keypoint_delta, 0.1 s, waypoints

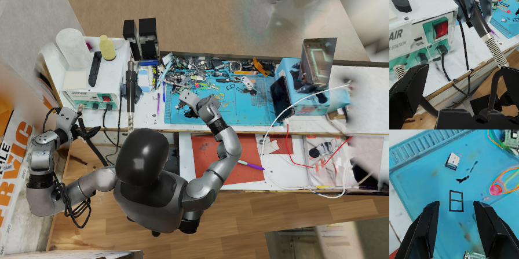R -20 960 418, -47 85 23, 53 6 85, 36. L -360 815 316, 46 59 66, 83 -1 -56, 82. Camera 1021, 0 94 33, 100 0 0

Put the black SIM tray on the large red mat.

R499508500503501505499500497
